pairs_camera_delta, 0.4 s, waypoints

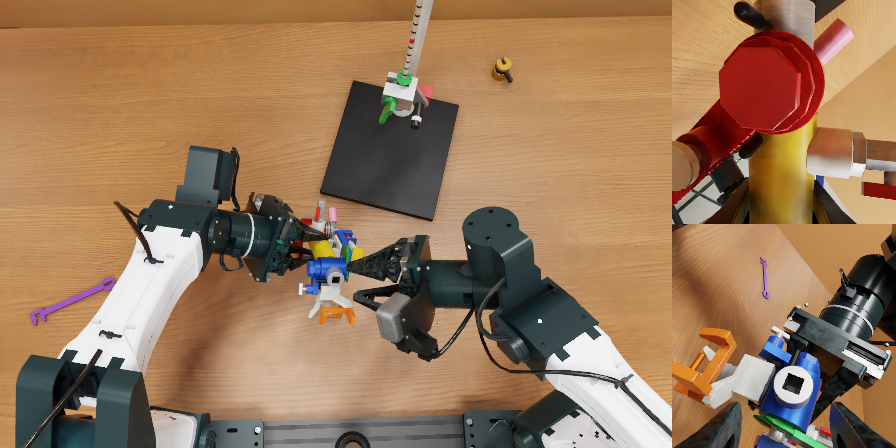R 29 72 713, -93 1 37, -21 -85 -49, 45. L -26 30 799, 84 14 53, 35 -88 -33, 28. Camera 928, 0 -32 -95

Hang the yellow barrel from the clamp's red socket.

R: position x=-1 y=-3 z=-2 rotation rx=-0.8 ry=+0.8 rz=+0.3 grip=-1 | L: position x=+0 y=+0 z=+0 grip=-28
